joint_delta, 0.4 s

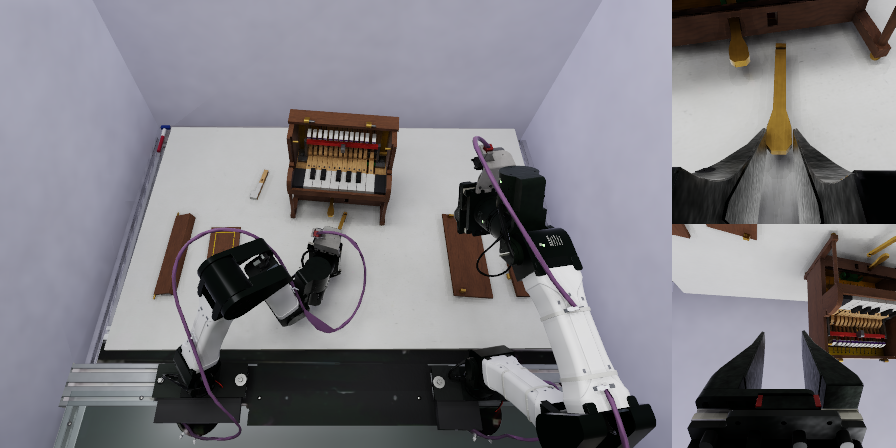R joints 9 58 65 -43 -2 0, 289 -252 277, 80 15 -58, -18 98 0, 36. L joints -54 120 35 75 -35 -6, 339 16 41, 95 -29 -15, -29 -96 0, 18. Camera -159 19 971, 51 -1 -86, 1 -100 1

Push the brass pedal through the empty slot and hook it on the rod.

R500500500500500500501 L500505504516509508482
